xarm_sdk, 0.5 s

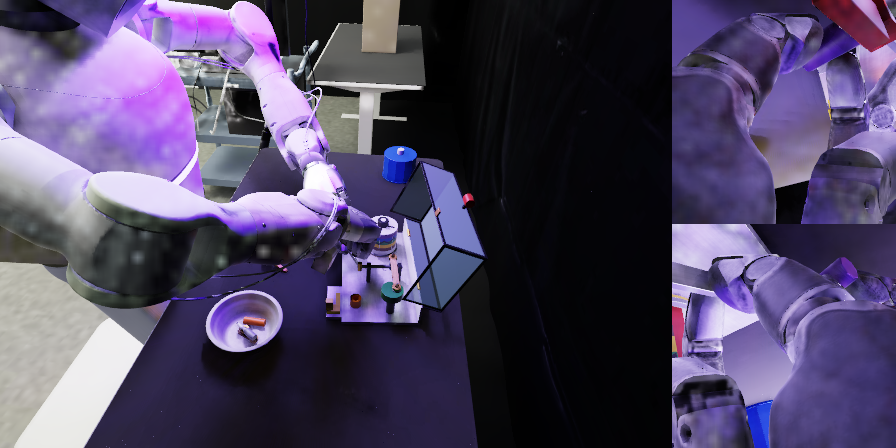R 455 94 50, -6 23 -97, -90 -42 -5, 1, tips -42 -87 189, -40 -97 192, -27 -77 97, -7 -80 92, 12 -87 82. L 409 122 49, 28 -30 -91, 59 -70 41, 8, tips -43 82 186, -42 105 191, -27 81 97, -7 82 90, 12 88 79. Camera 516 -567 653, -10 77 -63, 99 13 0
right.set_servo_cartesian([455.4, 94.1, 50.1, -177.3, 13.3, -64.3])
right.set_gripper_position(9)
right.move_thumb(-42.1, -86.6, 188.8)
right.move_index(-40.0, -96.7, 192.4)
right.move_middle(-27.5, -77.4, 97.4)
right.move_ring(-7.3, -79.9, 92.3)
right.move_little(11.9, -86.8, 81.9)
left.set_servo_cartesian([409.4, 122.3, 49.3, 155.9, -1.2, 40.8])
left.set_gripper_position(75)
left.move_thumb(-42.7, 82.5, 185.6)
left.move_index(-41.6, 104.7, 190.8)
left.move_middle(-26.6, 80.9, 96.5)
left.move_ring(-7.1, 82.1, 89.6)
left.move_little(12.1, 88.3, 79.1)

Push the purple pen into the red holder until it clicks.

right.set_servo_cartesian([455.5, 94.2, 50.2, -177.3, 13.3, -64.3])
right.set_gripper_position(253)
right.move_thumb(-48.2, -75.0, 194.2)
right.move_index(-44.5, -109.5, 198.2)
left.set_servo_cartesian([411.8, 124.7, 49.3, 156.0, -1.3, 41.2])
left.set_gripper_position(287)
left.move_thumb(-47.1, 73.3, 189.2)
left.move_index(-44.8, 113.4, 194.3)
